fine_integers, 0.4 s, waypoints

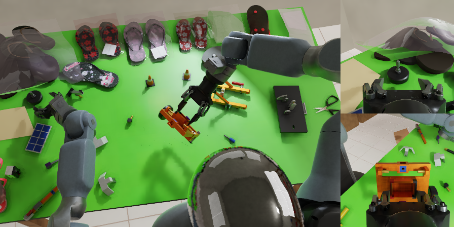R 440 -30 164, -35 61 -71, 86 50 0, 54. L 674 474 41, 68 56 -48, 63 -78 -2, 76. Camera -38 104 1206, 43 -8 -90, -18 -98 0
43955,-2997,16366,-12053,-20982,-4964,5397,67350,47437,4083,-22934,-7961,-13550,7553

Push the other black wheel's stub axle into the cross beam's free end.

43979,-2982,16369,-12049,-20984,-4966,1325,68050,48635,2756,-23022,-8486,-13236,7552
